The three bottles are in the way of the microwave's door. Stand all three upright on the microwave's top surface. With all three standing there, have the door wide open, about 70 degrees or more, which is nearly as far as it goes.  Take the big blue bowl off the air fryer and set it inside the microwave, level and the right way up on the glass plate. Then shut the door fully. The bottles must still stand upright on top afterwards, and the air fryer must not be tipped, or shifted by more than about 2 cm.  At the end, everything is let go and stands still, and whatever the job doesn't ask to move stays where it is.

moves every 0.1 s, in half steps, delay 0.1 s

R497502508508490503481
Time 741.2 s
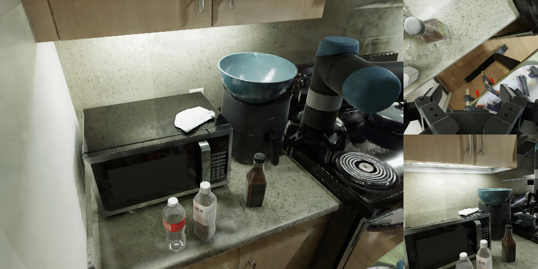C533 R577612387500600499597500477085

R496504517517482506481
R491508529531468510481
R490510539540456514490
R487512546548448517500
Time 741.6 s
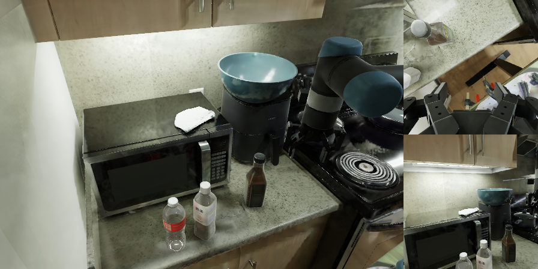C533 R577612389498600505599503484068

R486512550552444518500
R486514552554440518500
R486514552556440518500
R486514552558440517500
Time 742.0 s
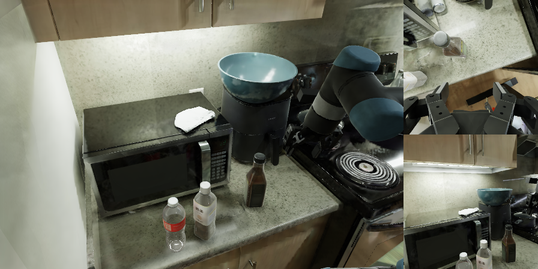C533 R575613396487596524599512508066

R484514552558440517500
R484512552559440519500
R484512552559438519500
R484512552559438519500
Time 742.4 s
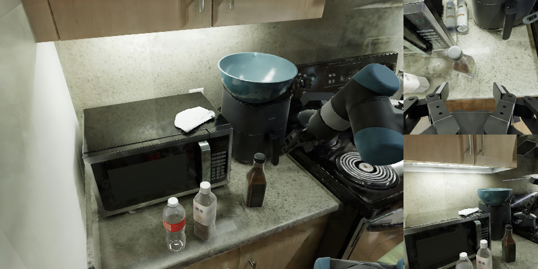C533 R573614402471586541592514536066

R484512552559438519500
R486512550556440518500
R486510550556442518500
R487510542548450517500
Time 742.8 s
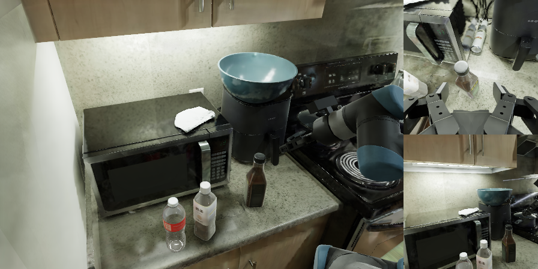C533 R571616409452572550579510561066

R490510535542458513500
R493508523527472511500
R495506513517482506500
R497506506509490505500
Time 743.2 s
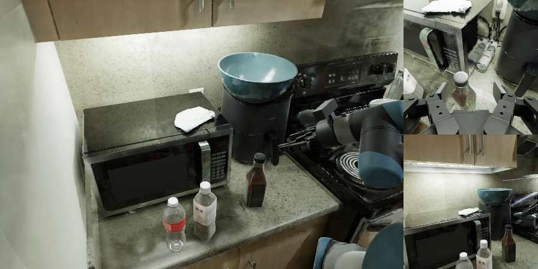C533 R570616413439560552566501576066

R498506502504496502500
R500506500
R500506500
R500506498
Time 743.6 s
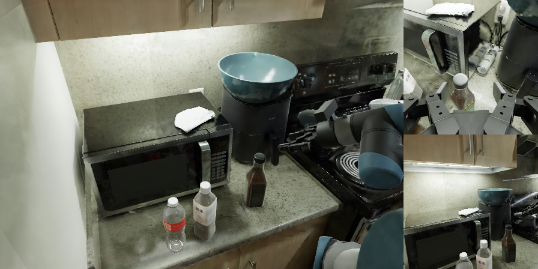C533 R570616414437557552563499577066

R500504498
hold
hold
hold
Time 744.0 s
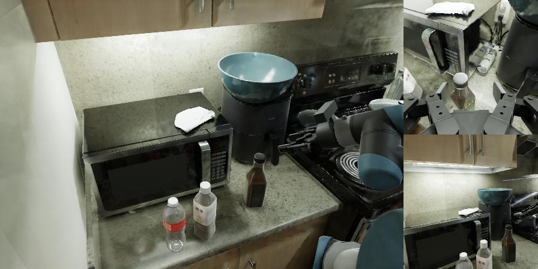C533 R570617414437557552563500577066

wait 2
R482518504
R463538510
R443560515
R427578516
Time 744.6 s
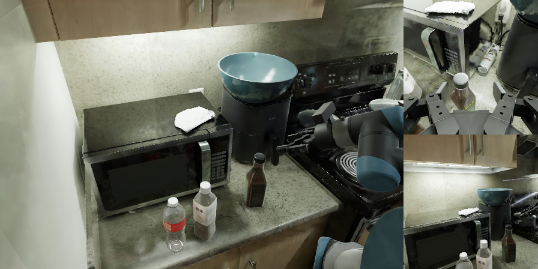C533 R568619414437558552563500577066

R424582519
R424582519
R432572520
R442562521
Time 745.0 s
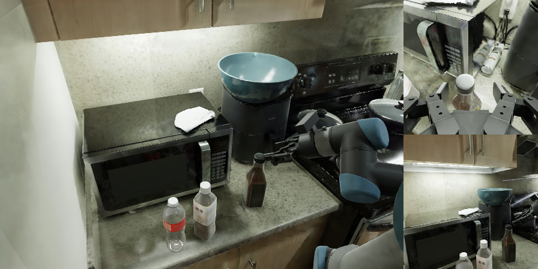C533 R560628417437558552564500577066

R452552522
R460546523
R472532517500500502460
R481522512500500502460
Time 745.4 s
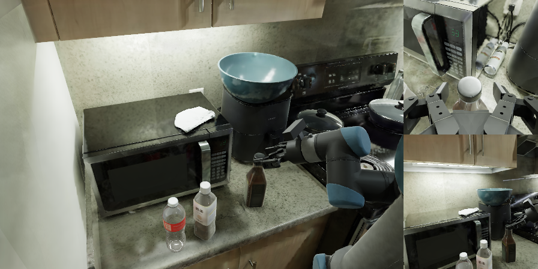C533 R554634419437558552564500577066

R489510507500500500460
R494504505
R496502502500500500460
R498500502500500500464
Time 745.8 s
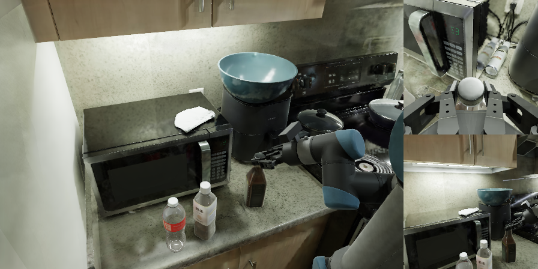C533 R552636420437557552564500577036

R498500502500500500464
R500500502500500500464
hold
hold
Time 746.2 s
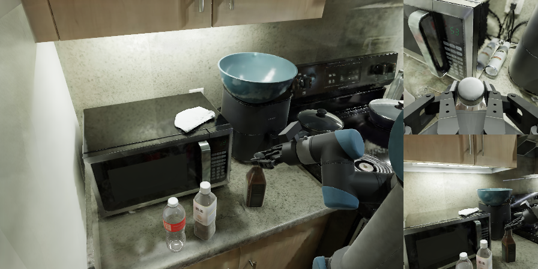C533 R552636420437557552564500577036

hold
R502466496
R503432492
R505380489
R505336487
R505304487
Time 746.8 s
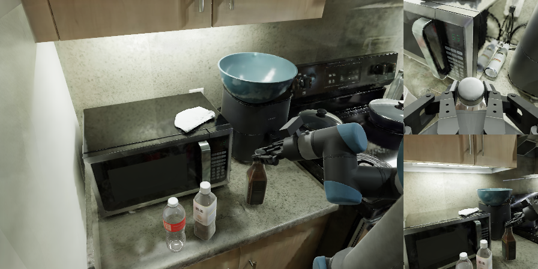C533 R552630420437558552564501577036

R503286488
R498276486
R494272487
R470278481502506500490
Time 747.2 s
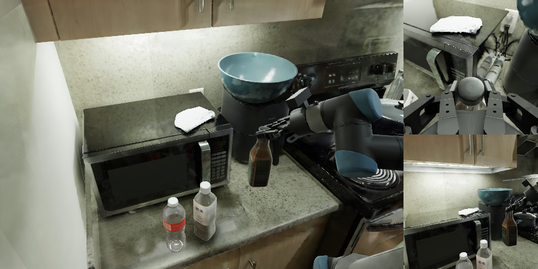C533 R552607419437558552564501577036

R447284476502512500490
R408306470502520500490
R377324466502528502490
R349346461502532502490
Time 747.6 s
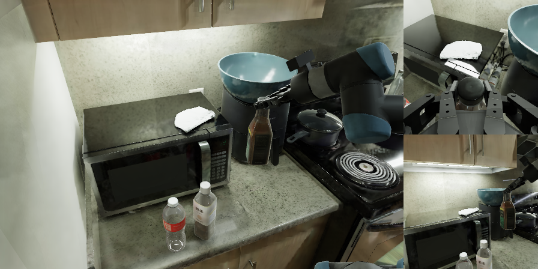C533 R547582417440559554567500574036

R330362459502536502490
R312384459502532504490
R302402458504528504490
R292426461504520504490
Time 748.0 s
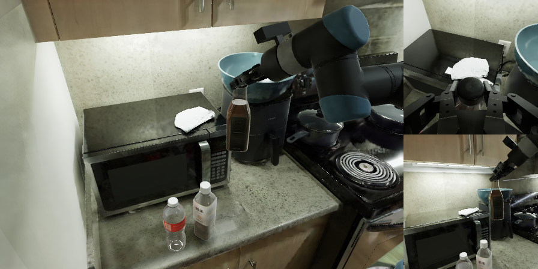C533 R528566413448559562576500564036

R286446462504514504490
R280464463502508502490
R279474465
R277482465
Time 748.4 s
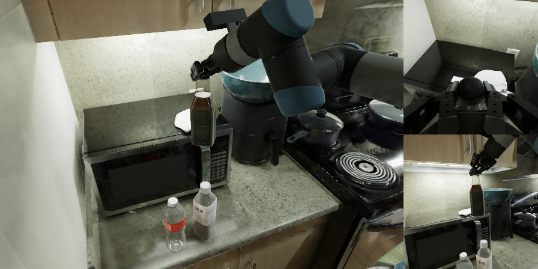C533 R503560409452558566581500559036

R277486467
R279488467
R279490467
R279492471
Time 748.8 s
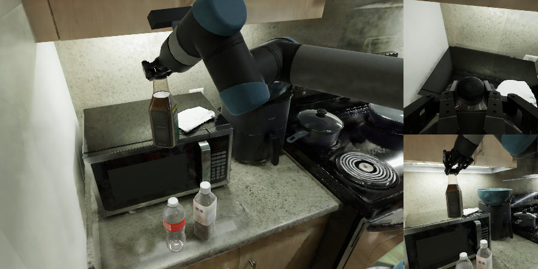C533 R476558406453558566581500558036

R278492473
R290500510
R302506545
R333512588
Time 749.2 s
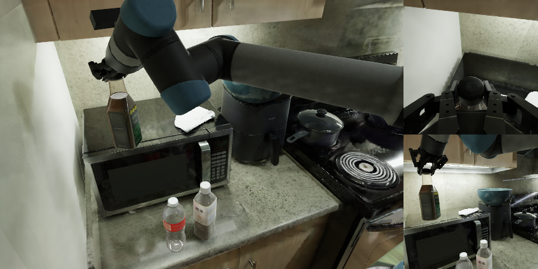C533 R450558404453558566581500558036

R362518616
R403526606
R436532588
R462538559
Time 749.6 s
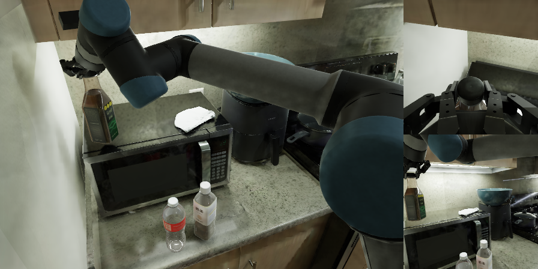C533 R432561415453558566581500558036

R480540535
R490530519
R495518511
R499510506
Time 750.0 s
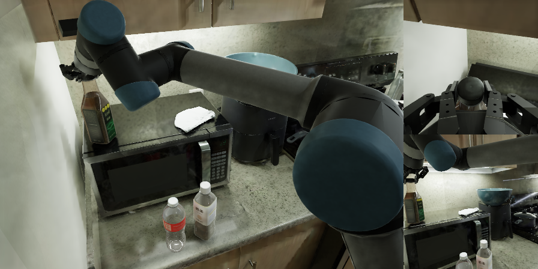C533 R428565420453558566581500558036

R500504504
hold
hold
hold
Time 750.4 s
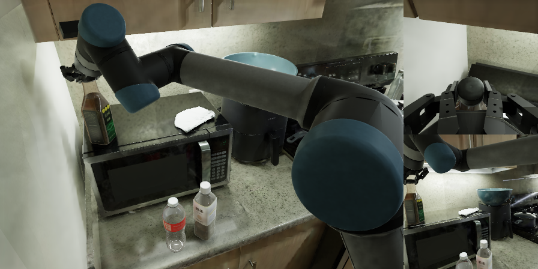C533 R428566421452558566581500558036

hold
hold
hold
hold
